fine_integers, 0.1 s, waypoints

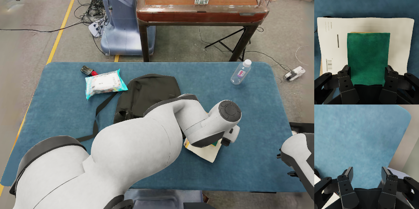R 261 -510 174, 0 0 -100, -93 -36 0, 55. L 409 -246 72, 5 -2 -100, -86 50 -5, 54. Camera 215 -40 855, 40 2 -91, 0 -100 -2
26073,-51041,17439,-25911,17739,41,5478,40888,-24644,7204,-15474,26963,-618,5406

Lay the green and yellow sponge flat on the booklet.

26041,-51003,17436,-25916,17735,42,5480,41334,-25782,5179,-15766,26780,-1140,1392
